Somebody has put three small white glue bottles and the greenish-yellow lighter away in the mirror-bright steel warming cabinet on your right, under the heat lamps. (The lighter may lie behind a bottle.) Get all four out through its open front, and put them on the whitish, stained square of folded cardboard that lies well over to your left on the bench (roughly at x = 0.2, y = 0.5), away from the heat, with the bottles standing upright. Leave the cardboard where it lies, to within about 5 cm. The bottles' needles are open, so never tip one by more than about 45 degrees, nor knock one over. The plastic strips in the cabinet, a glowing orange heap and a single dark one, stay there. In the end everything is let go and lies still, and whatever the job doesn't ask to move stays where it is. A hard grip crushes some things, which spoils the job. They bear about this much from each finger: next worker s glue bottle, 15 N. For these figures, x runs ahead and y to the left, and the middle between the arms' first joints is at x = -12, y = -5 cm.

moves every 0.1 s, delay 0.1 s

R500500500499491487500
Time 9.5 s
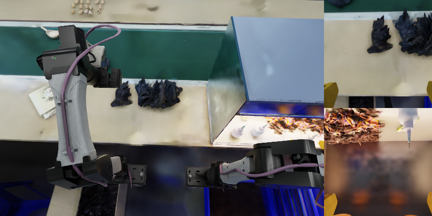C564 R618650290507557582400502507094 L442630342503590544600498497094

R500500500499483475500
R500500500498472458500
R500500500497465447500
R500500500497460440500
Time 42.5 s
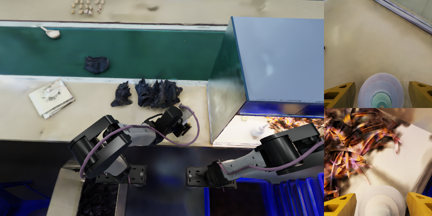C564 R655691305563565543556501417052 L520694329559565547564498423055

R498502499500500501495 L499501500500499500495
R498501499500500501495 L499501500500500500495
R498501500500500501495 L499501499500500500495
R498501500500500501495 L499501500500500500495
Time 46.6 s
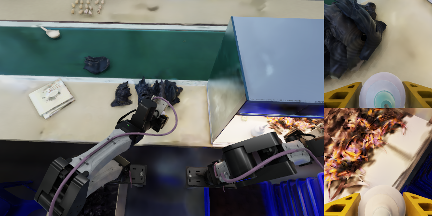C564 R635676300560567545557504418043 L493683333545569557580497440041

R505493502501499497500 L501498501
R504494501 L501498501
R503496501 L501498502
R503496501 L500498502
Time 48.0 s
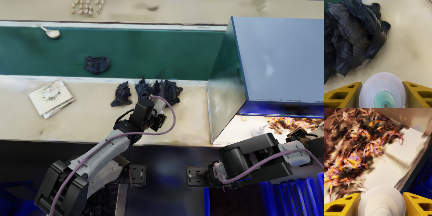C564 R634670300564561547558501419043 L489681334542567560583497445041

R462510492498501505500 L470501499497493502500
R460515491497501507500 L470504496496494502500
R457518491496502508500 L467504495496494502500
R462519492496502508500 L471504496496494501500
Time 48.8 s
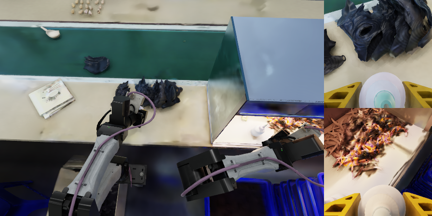C564 R615665297566558547559499419043 L467679337527569567593498464041

R458520489496503509500 L471499498497494501500
R463522491496503510500 L475498498498495500500
R460521489496502509500 L472496500499494500500
R458521488496502510500 L471497499499494500500
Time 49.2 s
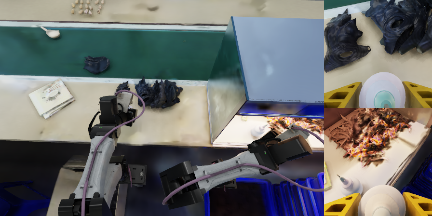C564 R605662296567557548559498420043 L457679337519571568597499474041

R464524489496502511500 L476498499498495500500
R461522489496502510500 L473498500498495500500
R459521489496501510500 L471498501498495500500
R465523490495501511500 L475499500498495500500
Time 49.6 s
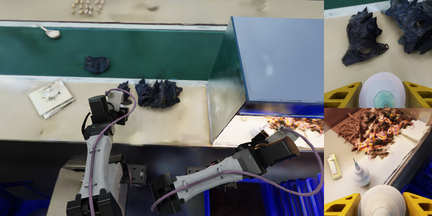C564 R595661295567557549560498420043 L447678338512571570599500483041

R463521488495501511500 L473498501499494500500
R461518487495500510500 L472499502499494500500
R467515489496501509500 L475497502500495499500
R465508488497499507500 L472496505500494500500
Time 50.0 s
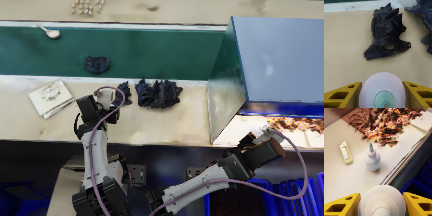C564 R583663294563558551564499423043 L436678338504572569600500494041

R463507487496498508500 L470495508501494500500
R470507488496499507500 L475496507501495500500
R467507488496495508500 L470495509502494500500
R467508484495494508500 L468495511502493500500
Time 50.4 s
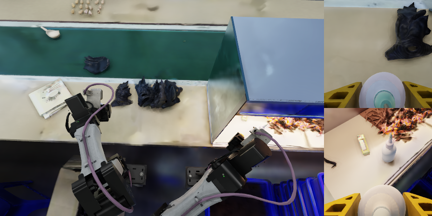C564 R572661294556558559572501430043 L427678339498573568600500503041

R470507484495494507500 L467495511502493500500
R467506488495489507500 L467495512503493501500
R465508493494484508500 L468495512503493501500
R464508495494479508500 L467496513502493501500
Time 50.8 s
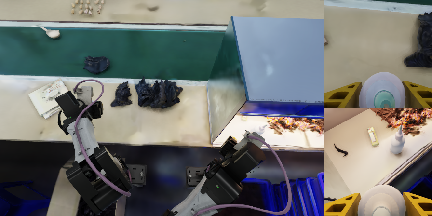C564 R564659291550560562577503436043 L417677342492573568599500512041

R465506496494476507500 L466496514502492501500
R467507496494476506500 L465497514503492501500
R473508494494480506500 L464498513502490501500
R476509494495481506500 L463499512502489501500
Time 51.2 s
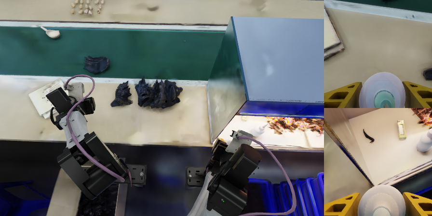C564 R553658292529563572591505459043 L407677346487572568598500519041

R474509495495478506500 L462498513502489501500
R476509496496479506500 L462498512502489501500
R479509497496482506500 L461499512502489501500
R479511499496481506500 L462499511502489500500
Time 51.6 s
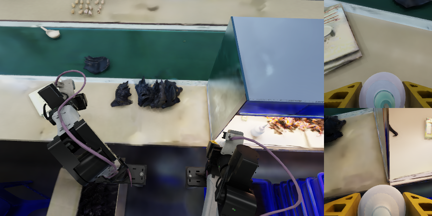C564 R545658292505565576599509487043 L395677351479571567596501529041

R480513502496481506500 L462500511501488500500
R479516506496480506500 L461500511501488500500
R479518511497481505500 L461501511501488500500
R479520520498484503500 L457502511501487500500
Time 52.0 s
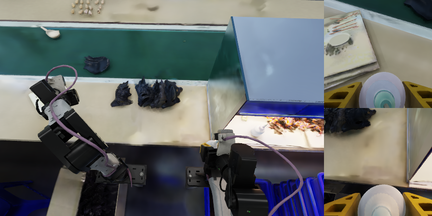C564 R537660292482565573598514512043 L386676354474571566593500536041

R479521528499487502500 L454503512501486500500
R482518527500490501500 L461503510501488500500
R478518529500490500500 L461503510501488500500
R477517532502492499500 L459503510501487500500
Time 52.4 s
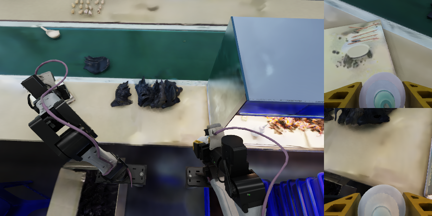C564 R530666298466565568593517531043 L373677360466570563588500547041

R485515528501497498500 L466504508501489500500
R490517533502501497500 L464506507501488500500
R490517538504502496500 L462507507501487500500
R492517531503502496500 L467506507501489500500
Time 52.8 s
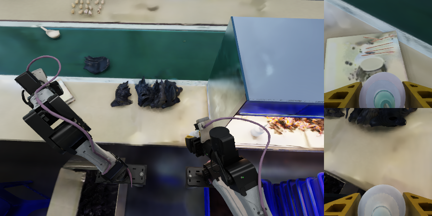C564 R524671306461565565591516538043 L363677364460569561584500555041

R492519533504501495500 L463507507501488500500
R490517536506501495500 L461508507501487500500
R493516530505501495500 L467508506501489500500
R493520531505500494500 L465511505500488499500
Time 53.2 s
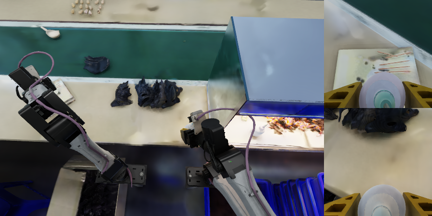C564 R521675314463566565591513538043 L354677368454567559579500561041

R494518534508500494500 L464514505500487499500
R496517529507501494500 L468512505500489499500
R498520527506501494500 L471518502500489498500
R499517524507501495500 L476521500499490498500
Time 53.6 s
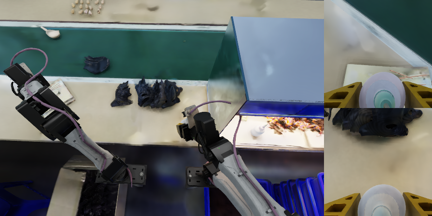C564 R519682322465567565591508540043 L344678372449565556574499567041

R499517523507501496500 L475521501499490498500
R500516519506501496500 L479520500499491498500
R502516513505502496500 L485521498499493498500
R504515508504502497500 L490520496499494498500
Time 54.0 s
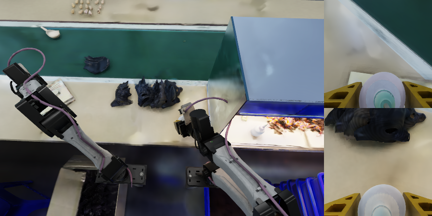C564 R517687328466566567591505542043 L338681374446565553569499572041

R505513506503502498500 L492520496499495498500
R505516504502502497500 L493519496499496499500
R506518502500502497500 L492518497500496500500
R506519500500502497500 L492518497500496500500
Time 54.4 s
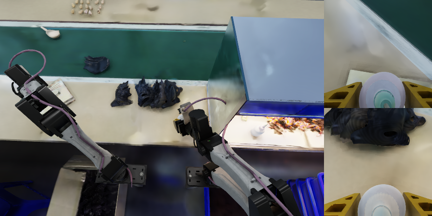C564 R516689330466564569591504542043 L337684374446566552568498573041

R506517500500502497500 L492518497500496500500
R506514499500502497500 L494518496499497499500
R506512498500502497500 L495517495499497499500
R507511498499502497500 L495514495499497499500
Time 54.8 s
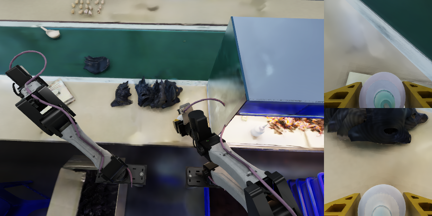C564 R516690330466563569591503542043 L337686374445565552568498573041

R507512497499502496500 L496513495499497499500
R507513496498502496500 L496514496499497499500
R508513496498503496500 L497514496499497499500
R507511496498502497500 L497513496499497499500
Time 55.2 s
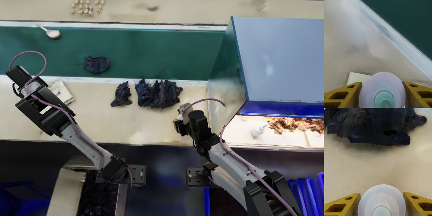C564 R516691331466563570591503541043 L336686374445565552568498574041

R505506498499502498500 L498509496
R502502499 L499505497
L500502498
L501502499
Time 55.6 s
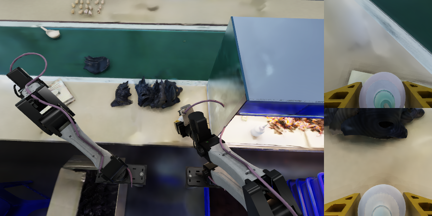C564 R518693330469564570592501540043 L335688373444566550566498575041

L502503499
L502502500
hold
hold
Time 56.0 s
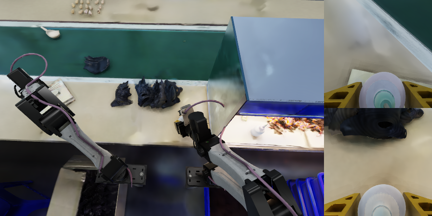C564 R518693330469564570592501540043 L335689373444566550566498575041

hold
R501501499499500500525 L501500500500501500527
R501501499499500499525 L501500500500501500527
R500501499499500500514 L501500500500501500516
